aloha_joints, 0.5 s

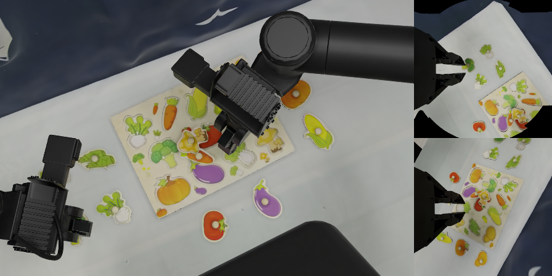R joints -63 -39 81 -99 -142 59 -71, 337 -103 69, -4 4 -100, 49 -87 -6, 26. L joints -76 62 -98 -117 131 58 57, 288 226 74, 0 0 -100, -50 -86 0, 25. Camera 141 32 1088, 20 -8 -98, -36 -93 0
[-1.324, 1.077, -1.715, -2.034, 2.291, 1.010, 0.999, 0.23, -1.091, -0.686, 1.409, -1.720, -2.473, 1.029, -1.243, 0.24]

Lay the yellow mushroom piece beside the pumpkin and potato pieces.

[-1.324, 1.077, -1.715, -2.034, 2.291, 1.010, 0.999, 0.24, -1.132, -0.490, 1.439, -1.569, -2.512, 0.996, -1.273, 0.25]
